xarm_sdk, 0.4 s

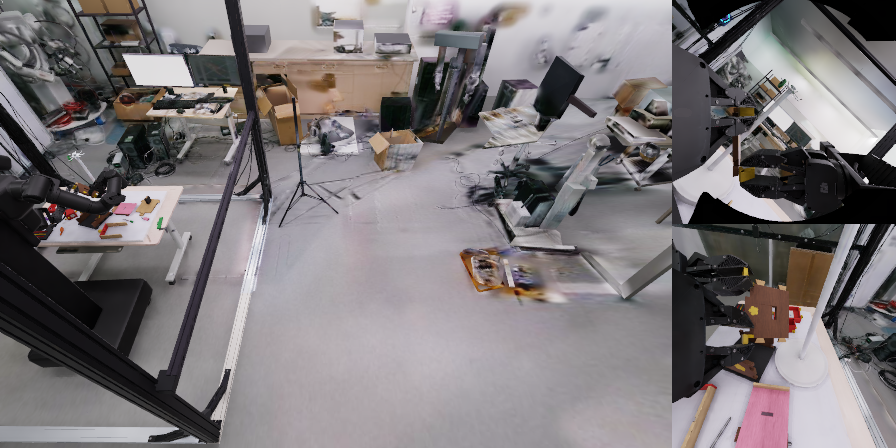R 417 -87 193, 15 70 -70, 8 -72 -69, 32. L 406 0 279, 99 -5 16, 7 -71 -70, 18. Camera -1253 -1711 1713, 67 -1 -74, -2 -100 0
right.set_servo_cartesian([417.1, -86.8, 193.2, -135.4, -9.5, -2.9])
right.set_gripper_position(250)
left.set_servo_cartesian([406.4, -0.5, 278.8, -77.2, -44.5, -102.2])
left.set_gripper_position(143)

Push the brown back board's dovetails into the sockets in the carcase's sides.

right.set_servo_cartesian([411.3, -107.2, 212.9, -135.3, -9.4, -2.8])
right.set_gripper_position(271)
left.set_servo_cartesian([406.4, -0.5, 278.8, -77.0, -44.5, -102.3])
left.set_gripper_position(0)
